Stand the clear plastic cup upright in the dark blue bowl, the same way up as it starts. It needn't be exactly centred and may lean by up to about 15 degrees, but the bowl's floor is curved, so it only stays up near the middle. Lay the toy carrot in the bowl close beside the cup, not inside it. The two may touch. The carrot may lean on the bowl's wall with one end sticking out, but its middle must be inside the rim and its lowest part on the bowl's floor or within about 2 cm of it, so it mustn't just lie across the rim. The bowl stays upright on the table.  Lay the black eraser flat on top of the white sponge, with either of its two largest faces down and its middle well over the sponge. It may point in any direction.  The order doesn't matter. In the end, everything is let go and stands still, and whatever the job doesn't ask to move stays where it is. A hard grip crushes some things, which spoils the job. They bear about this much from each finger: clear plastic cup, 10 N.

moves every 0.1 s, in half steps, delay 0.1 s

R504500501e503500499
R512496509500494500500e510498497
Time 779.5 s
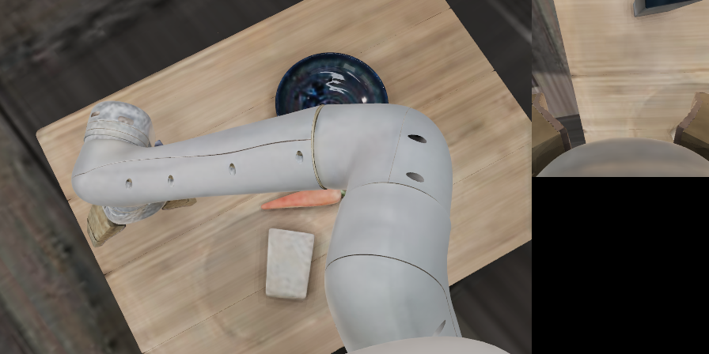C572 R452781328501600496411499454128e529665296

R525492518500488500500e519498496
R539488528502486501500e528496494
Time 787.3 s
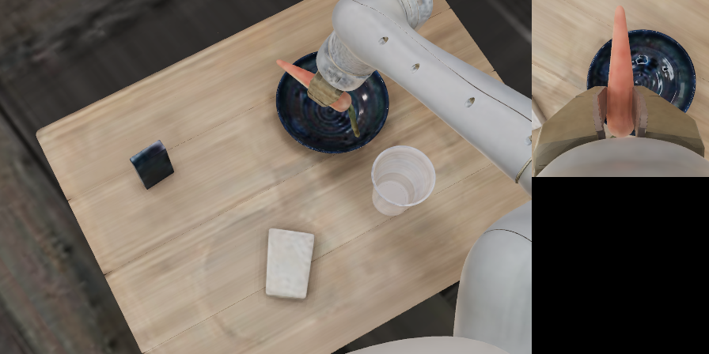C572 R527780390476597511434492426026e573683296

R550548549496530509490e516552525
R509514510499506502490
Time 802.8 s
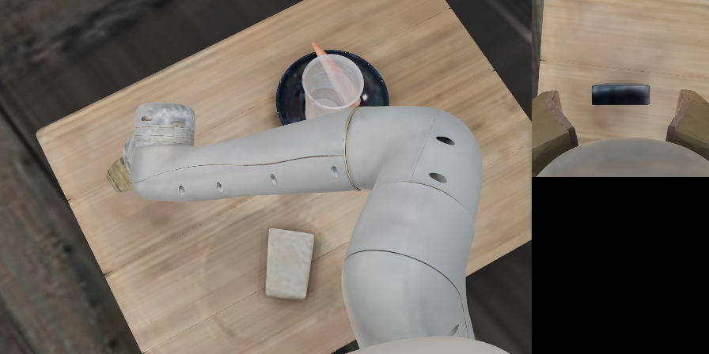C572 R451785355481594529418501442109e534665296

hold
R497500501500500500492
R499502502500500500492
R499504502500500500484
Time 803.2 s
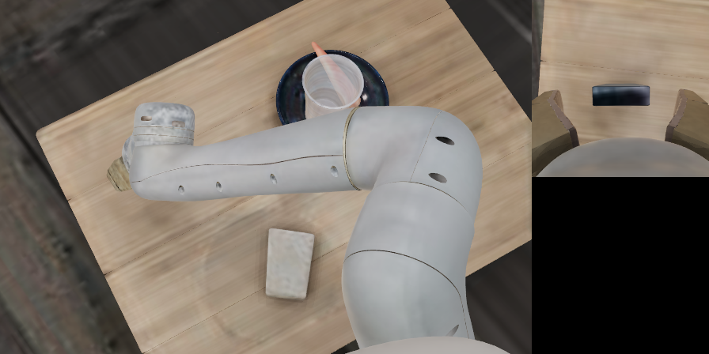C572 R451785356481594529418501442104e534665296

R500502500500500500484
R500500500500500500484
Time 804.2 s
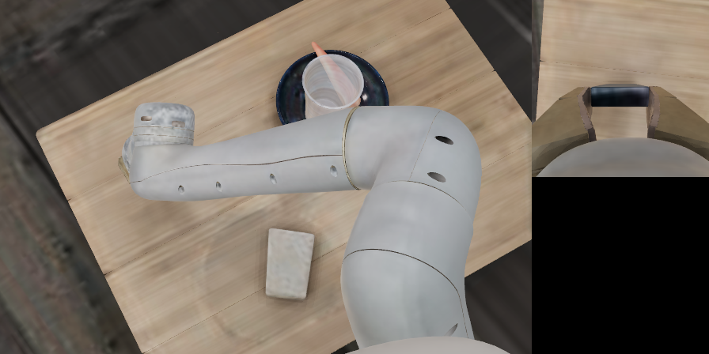C572 R451785356481594529418501442055e534666297

R510498502496506499492e503500499
R535490503489518496492e512496496
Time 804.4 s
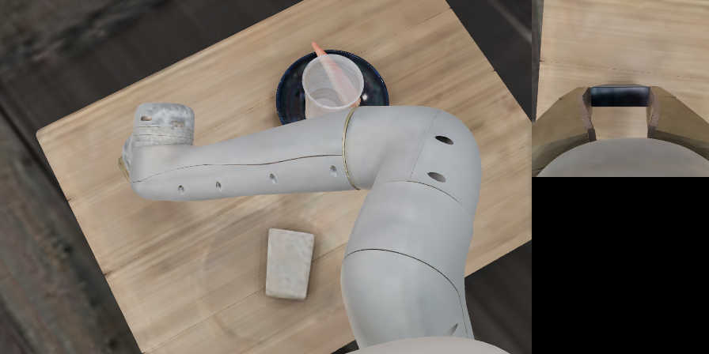C572 R452785356482594528418501443055e534666297

R568476503479532492490e526494489
R591460497471542491490e539490483
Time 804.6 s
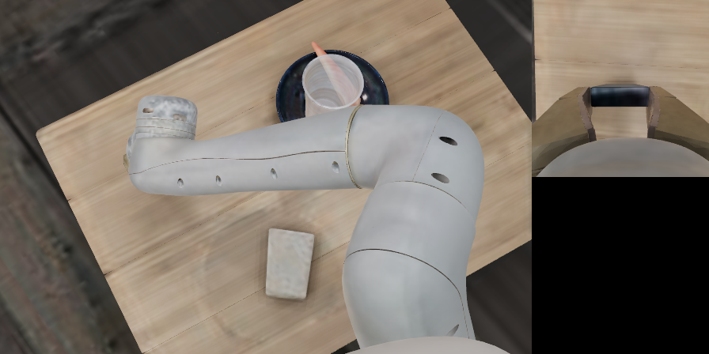C572 R458784355488597522412500453055e536665296

R599446482464546493490e547486478
R592436467461544496490e549486474
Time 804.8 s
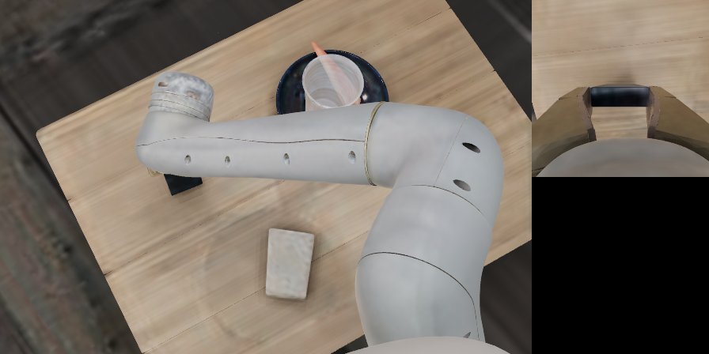C572 R468779352494599510405497469055e540664294

R578428459460540499490e547488473
R562426457463532503490e542488475
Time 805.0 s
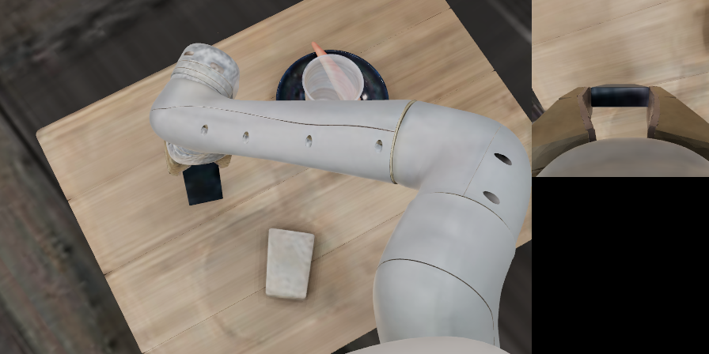C572 R477772347495600495401494484055e545663292

R544436463471522504490e533490481
R526458478481512504490e520494486
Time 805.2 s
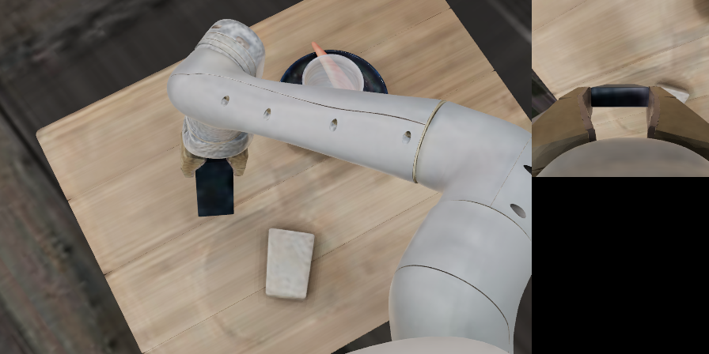C572 R481765343493598484401492493055e548662290

R511482494493504502490e508498495
R504494500
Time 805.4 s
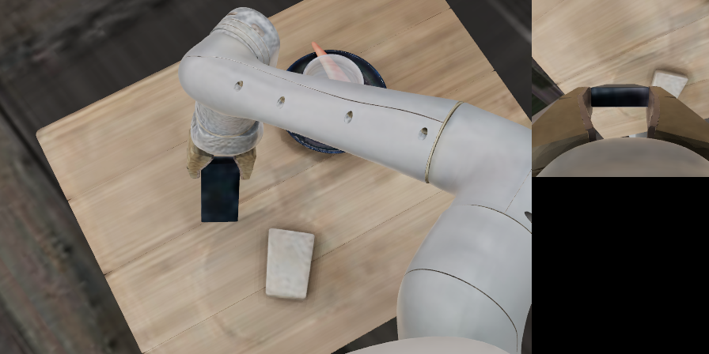C572 R482763342492598481401491495055e549662289

hold
hold
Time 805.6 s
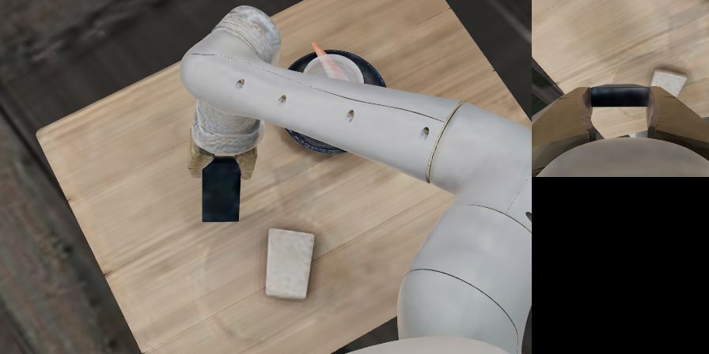C572 R483763342492598481401491495055e550662289

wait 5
R506508496496504500490e504504501
R524526483484512502490e511512511
R546552469468522505490e524528520
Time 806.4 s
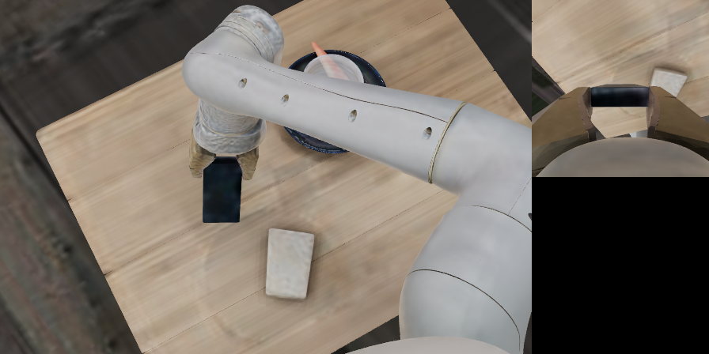C572 R484764340490597476401489499055e551663290

R570572456455532506490e536542529
R583582446445540509490e550554532
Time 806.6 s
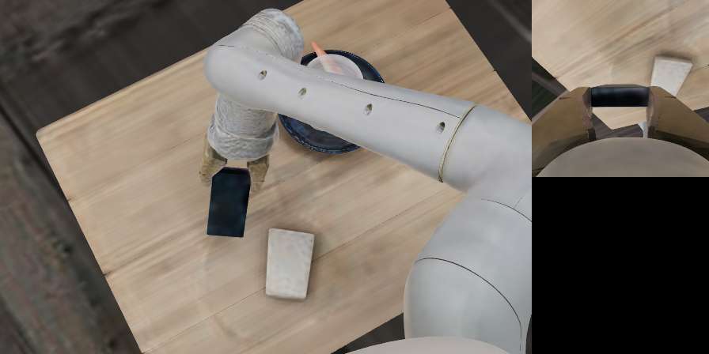C572 R490770335484591463402487512055e554666292

R585580441439546513490e563564531
R581572441437552519490e573572528
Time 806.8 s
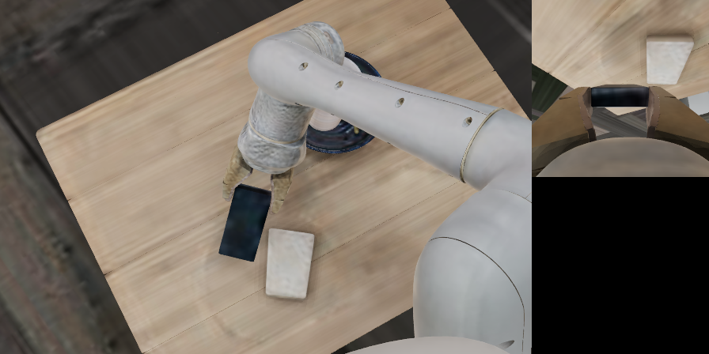C572 R497778329472580448406487530055e560672295

R575562450438556521490e580576520
R568552462443554521490e583578513
